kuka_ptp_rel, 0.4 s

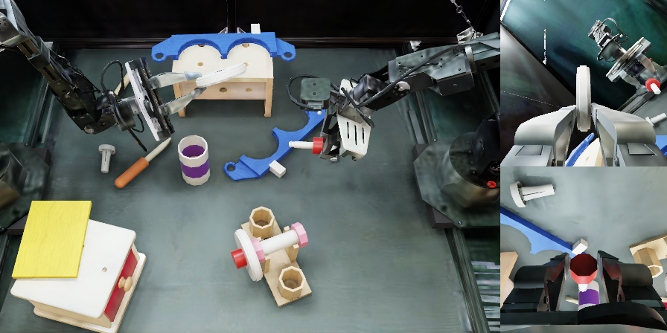R joints -7 -22 51 -1 35 1, 33 -174 115, 6 41 -91, -99 11 -1, 29. L joints 23 20 58 18 -98 47, 112 58 205, 8 -94 34, -61 -31 -72, 16. Camera -500 -11 857, 55 -3 -84, -2 -100 2

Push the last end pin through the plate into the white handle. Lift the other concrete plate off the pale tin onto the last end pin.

R: PTP_REL {A1 3.21, A2 5.69, A3 -8.57, A4 -7.83, A5 1.82, A6 15.16}
R: GRIP(16.1)
L: PTP_REL {A1 -13.42, A2 -5.75, A3 -2.78, A4 -26.75, A5 9.73, A6 -4.11}
L: GRIP(0.0)
